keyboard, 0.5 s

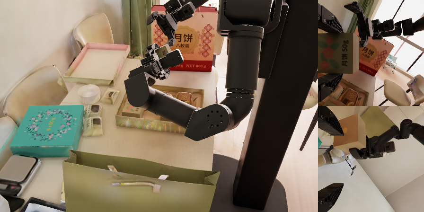R -14 560 1148, -37 -2 -93, -56 -79 24, 105. L 8 620 1067, 26 30 92, 42 82 -39, 86. Camera 966, 0 63 78, 100 0 0

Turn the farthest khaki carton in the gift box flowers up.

R> a100 w64 k4 e24 l5 L> a19 f101 w14 k29 e10 j15 x5
